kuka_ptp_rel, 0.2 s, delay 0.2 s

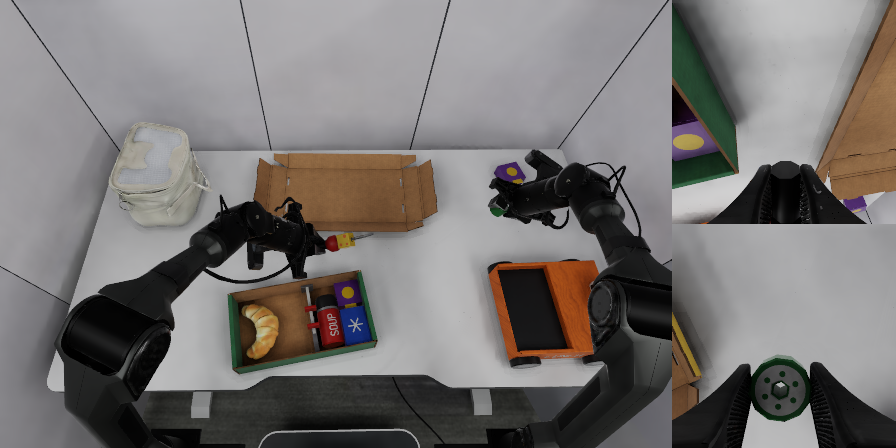R joints -11 114 -85 20 48 7, 462 -342 114, 37 20 -91, -43 -83 -36, 31. L joints -24 108 -73 -38 39 -89, 370 51 113, 21 -52 -83, 98 9 19, 15. Camera 10 19 856, 49 -1 -87, -1 -100 0

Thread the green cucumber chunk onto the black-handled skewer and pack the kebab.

R: PTP_REL {A1 0.84, A2 -2.30, A3 3.43, A4 9.74, A5 3.91, A6 2.58}
R: GRIP(26.6)
L: GRIP(0.0)
